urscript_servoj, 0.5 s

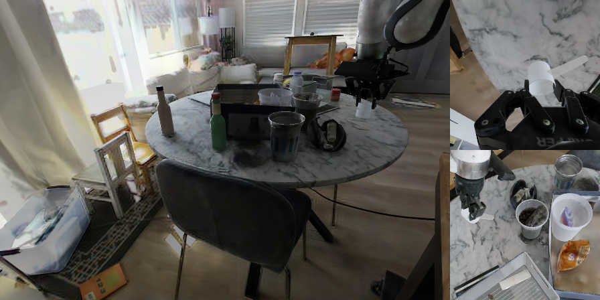R joints -41 6 8 -144 -37 151 100, 385 -287 89, -8 -29 -95, 98 -19 -2, 47. Camera 275 576 338, 58 -65 -49, -76 -65 -5
servoj([-0.7148, 0.1131, 0.1380, -2.5111, -0.6497, 2.6394, 1.7438])
rq_move(120)

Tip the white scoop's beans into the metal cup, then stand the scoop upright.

servoj([-0.6383, 0.2090, 0.0668, -2.4877, -1.0797, 2.6576, 2.1349])
rq_move(236)
